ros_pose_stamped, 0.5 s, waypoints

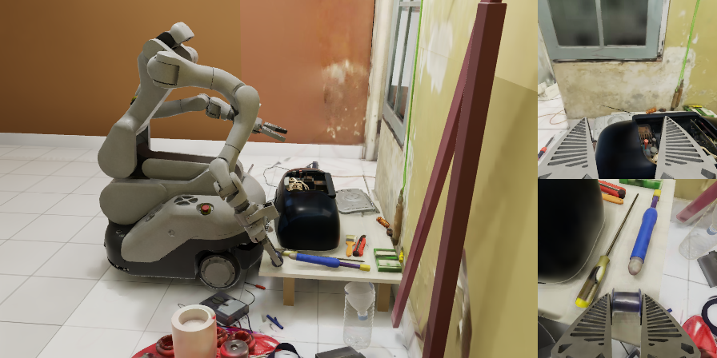R 423 -309 201, 48 12 -87, 25 -97 1, 51. L 408 246 515, 93 1 -37, 0 -100 -1, 119. Camera 549 -1830 1065, -9 93 -34, 99 10 0
right_pose: {position: {x: 0.4227, y: -0.3088, z: 0.2012}, orientation: {x: -0.959, y: -0.124, z: -0.252, w: 0.029}}
right_gripper: {position: 0.0511}
left_pose: {position: {x: 0.4084, y: 0.2465, z: 0.5153}, orientation: {x: -0.826, y: 0.002, z: -0.563, w: 0.005}}
left_gripper: {position: 0.1190}

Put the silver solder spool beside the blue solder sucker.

right_pose: {position: {x: 0.4198, y: -0.3082, z: 0.2005}, orientation: {x: -0.960, y: -0.125, z: -0.250, w: 0.030}}
right_gripper: {position: 0.0721}
